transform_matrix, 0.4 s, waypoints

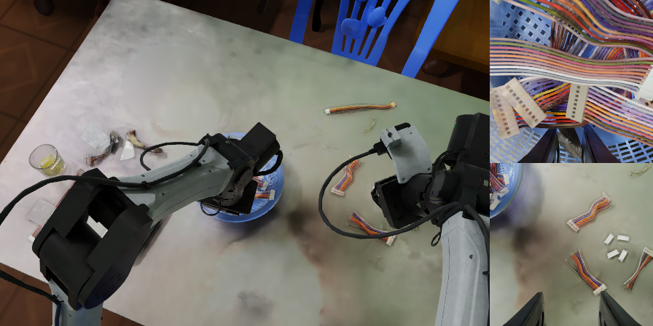R 263 -256 212, 39 21 -89, 43 -90 -2, 38. L 302 9 23, 12 7 -99, -20 -97 -9, 18. Camera 0 -42 872, 42 2 -91, 4 -100 0
right matrix: 0.810 0.433 0.395 0.263 0.381 -0.901 0.208 -0.256 0.446 -0.019 -0.895 0.212; gripper: 0.038
left matrix: 0.973 -0.202 0.116 0.302 -0.211 -0.975 0.072 0.009 0.098 -0.095 -0.991 0.023; gripper: 0.018

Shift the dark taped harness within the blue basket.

right matrix: 0.812 0.437 0.387 0.263 0.389 -0.899 0.200 -0.256 0.436 -0.012 -0.900 0.213
left matrix: 0.979 -0.144 -0.147 0.303 -0.130 -0.986 0.104 -0.006 -0.159 -0.083 -0.984 0.053; gripper: 0.011
